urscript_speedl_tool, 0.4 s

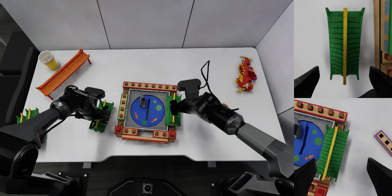R 135 690 292, -10 91 41, 99 3 17, 85. L -228 766 262, 1 100 2, 97 0 -24, 86. Camera 852, -2 91 42, 100 2 0

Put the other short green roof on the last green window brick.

speedl(in_tool([0.026, 0.050, -0.071, 0.14, 0.20, -0.39]), a=5) # right
rq_move(35) # right
speedl(in_tool([0.000, 0.000, 0.001, 0.00, 0.00, 0.00]), a=5) # left
rq_move(35) # left
